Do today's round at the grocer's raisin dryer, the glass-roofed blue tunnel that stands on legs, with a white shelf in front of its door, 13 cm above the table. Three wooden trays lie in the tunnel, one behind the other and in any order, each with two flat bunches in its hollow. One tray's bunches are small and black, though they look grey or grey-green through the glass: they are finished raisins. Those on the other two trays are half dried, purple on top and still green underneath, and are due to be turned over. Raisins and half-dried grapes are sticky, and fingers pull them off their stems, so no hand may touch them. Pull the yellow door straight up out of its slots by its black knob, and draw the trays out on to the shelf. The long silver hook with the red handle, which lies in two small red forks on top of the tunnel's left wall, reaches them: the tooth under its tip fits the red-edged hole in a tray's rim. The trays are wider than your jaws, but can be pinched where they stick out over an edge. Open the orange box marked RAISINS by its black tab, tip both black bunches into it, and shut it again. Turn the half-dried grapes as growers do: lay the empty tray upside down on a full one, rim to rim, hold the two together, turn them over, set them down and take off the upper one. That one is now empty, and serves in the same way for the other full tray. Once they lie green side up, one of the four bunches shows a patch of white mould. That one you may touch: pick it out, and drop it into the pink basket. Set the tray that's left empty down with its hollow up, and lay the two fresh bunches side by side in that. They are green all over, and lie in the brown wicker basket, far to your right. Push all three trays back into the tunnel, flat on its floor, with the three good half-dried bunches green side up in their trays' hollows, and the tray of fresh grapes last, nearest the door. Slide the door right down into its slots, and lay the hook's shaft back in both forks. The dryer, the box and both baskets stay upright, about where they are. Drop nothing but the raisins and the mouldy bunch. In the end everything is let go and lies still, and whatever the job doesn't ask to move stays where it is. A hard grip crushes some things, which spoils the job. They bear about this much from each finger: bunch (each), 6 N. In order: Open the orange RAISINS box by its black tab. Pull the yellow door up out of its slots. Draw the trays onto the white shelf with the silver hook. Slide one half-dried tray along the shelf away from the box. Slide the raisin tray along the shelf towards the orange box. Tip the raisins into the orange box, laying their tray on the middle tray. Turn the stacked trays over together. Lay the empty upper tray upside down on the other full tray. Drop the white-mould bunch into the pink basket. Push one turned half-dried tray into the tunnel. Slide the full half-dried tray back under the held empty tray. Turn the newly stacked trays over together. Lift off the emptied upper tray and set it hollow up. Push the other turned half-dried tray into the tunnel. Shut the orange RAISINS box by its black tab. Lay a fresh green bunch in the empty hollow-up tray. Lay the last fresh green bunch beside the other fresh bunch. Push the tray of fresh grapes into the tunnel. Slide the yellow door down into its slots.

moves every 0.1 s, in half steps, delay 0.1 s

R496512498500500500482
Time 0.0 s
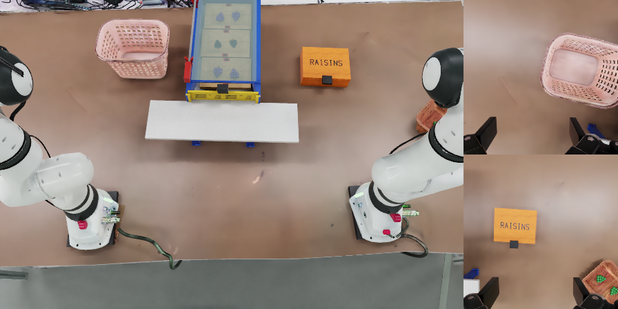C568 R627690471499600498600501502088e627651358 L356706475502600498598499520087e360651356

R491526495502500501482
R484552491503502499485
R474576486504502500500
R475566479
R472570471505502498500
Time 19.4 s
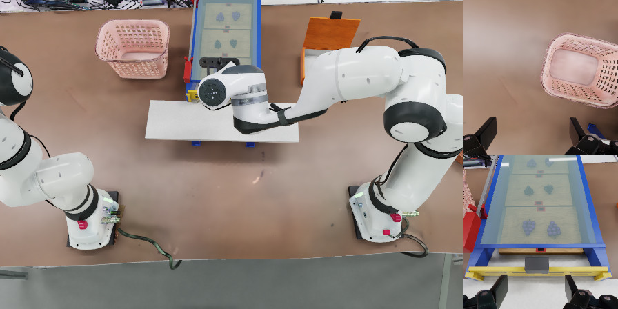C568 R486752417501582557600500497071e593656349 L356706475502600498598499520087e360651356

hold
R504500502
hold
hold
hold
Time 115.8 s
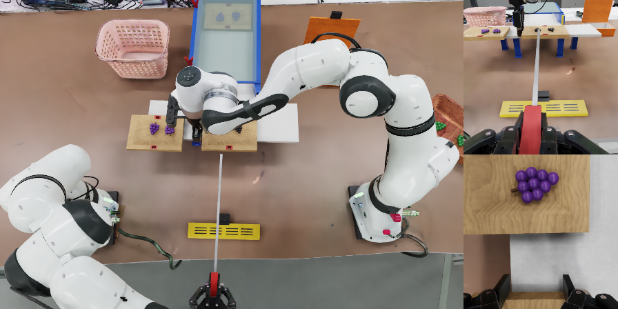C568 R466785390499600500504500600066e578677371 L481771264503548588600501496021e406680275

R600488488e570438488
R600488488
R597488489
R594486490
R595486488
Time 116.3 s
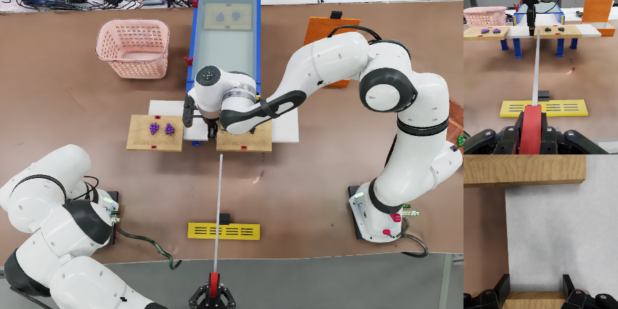C568 R479785390499600499505501600066e588669371 L481771264504548588600501495021e406680275

R595486488
R594486490501494498500
R594486490501494498500
R593486492501494498500
R593486492501494498500
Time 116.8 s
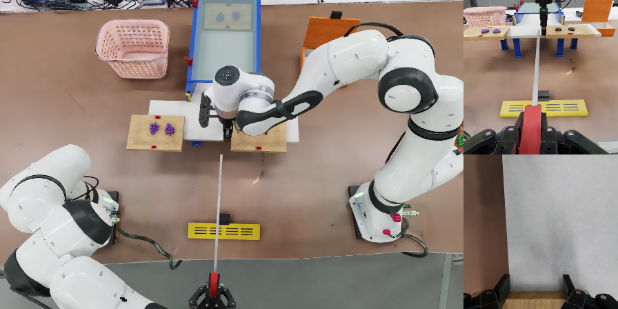C568 R493785390499600499506501600066e596661366 L481771264504548588600501495021e406680275

R591484493503494499500
R591486493503494499500
R590486494503494499500
R588488493504494497500
R584488496505494498500 L498500504
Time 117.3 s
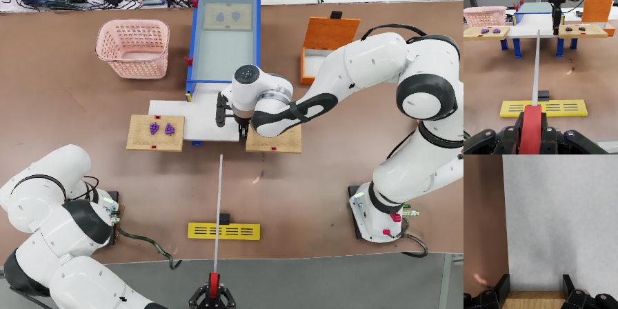C568 R506785389499600497506503600066e603655359 L481770264504548588600501495021e406680275

R571488495505494498500
R562490495505494498500
R543490496505494498500
R527490496505494498500
R512482495503494499500
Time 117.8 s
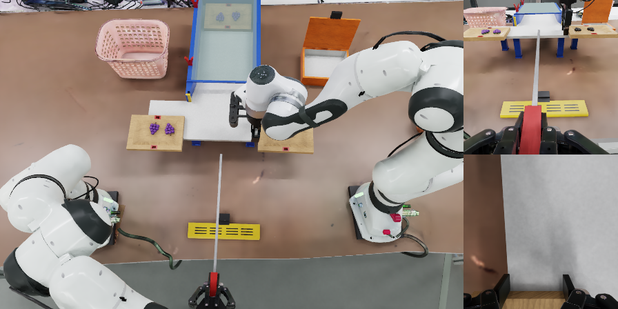C568 R516785390500600498506502600066e607651351 L480770264504548588600501495021e406679275

R501474494503494499500
R496460495502494501500
R491446495501494498500
R495428497501494498500
R497416496502494496500
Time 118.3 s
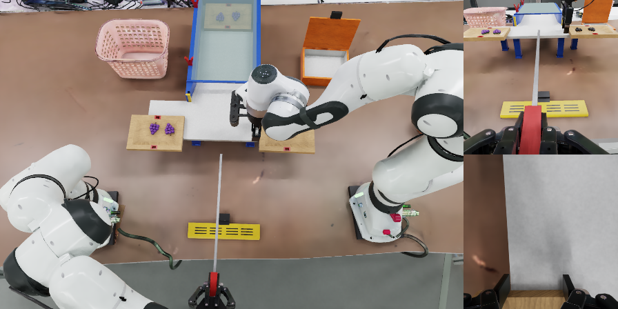C568 R516782389498600499506501600066e608650347 L480770264504548588600501495021e406679275

R502420496502492496500
R506426494502492496500
R507436492500492496500
R508444490500492496500
R505450491498494495500
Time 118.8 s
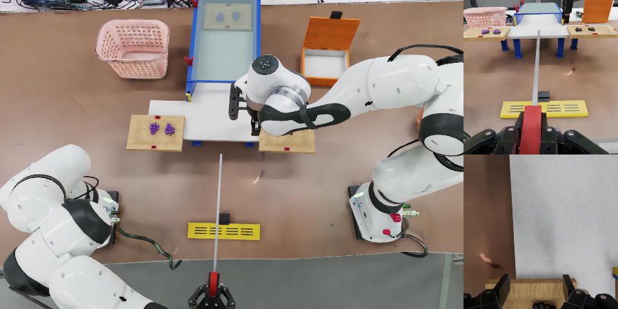C568 R515772390498600500506500600066e609648338 L480770264504548588600501495021e406679275

R505456491498494495500
R502464492498494495500
R502466492497492496500
R503466490497492496500
R503466490497494496500
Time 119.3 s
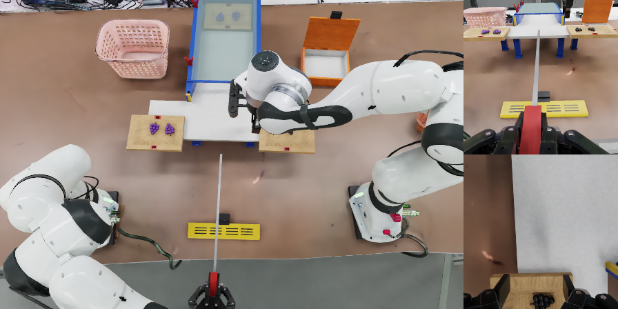C568 R515767390498600501506499600066e610648334 L480770264504548588600501495021e406679275

R504466493497494496500
R504470493497494496500
R504476493497494496500
R504480493497494496500
R505482491497494496500
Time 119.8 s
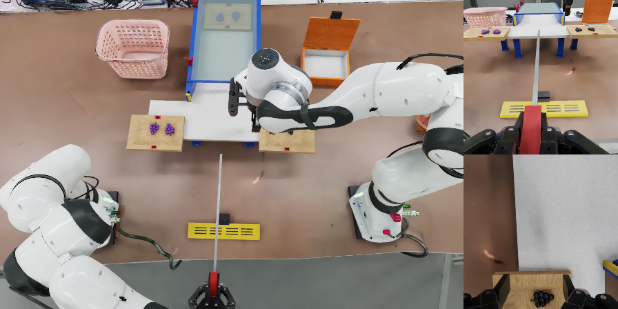C568 R515765390498600501506499600066e610648332 L480770264504548588600501495021e406679275

R503484490496494495500
R503484490496494495500
R501484494496494498500
R500488496
R499494497
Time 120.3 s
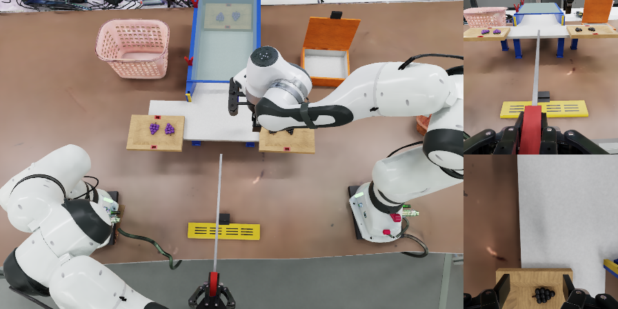C568 R515763389500600500504500600066e610648331 L480770264504548588600501495021e406679275

hold
hold
hold
hold
hold
